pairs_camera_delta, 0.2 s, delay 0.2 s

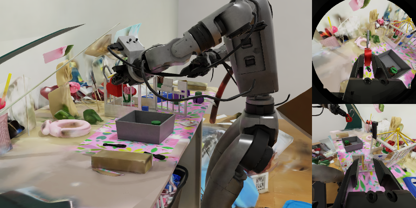R 104 -101 1351, -70 42 -57, -68 -19 70, 32. L -97 -58 987, -61 25 75, 74 -16 65, 16. Camera 368, 0 -97 -24

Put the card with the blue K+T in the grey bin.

R: position x=-33 y=-8 z=+39 rotation rx=-2.7 ry=-3.4 rz=+1.1 grip=+26 | L: position x=+0 y=+0 z=+0 rotation rx=+0.1 ry=+0.0 rz=+0.0 grip=-16
